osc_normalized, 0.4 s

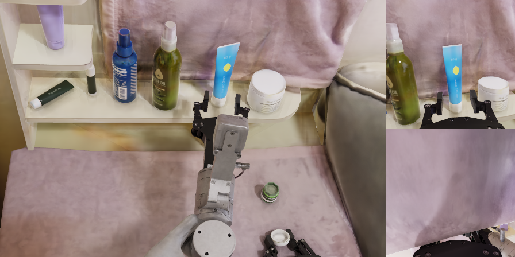R 390 -37 10, 95 30 -8, -30 95 1, 31. L 574 67 155, 98 -13 12, -13 -99 0, 44. Camera -5 206 809, 62 -10 -78, -5 -99 9

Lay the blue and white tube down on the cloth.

[0.001, 0.002, -0.001, -0.003, -0.006, -0.009, -0.42, 0.066, -0.009, -0.014, 0.000, 0.000, 0.000, -0.27]
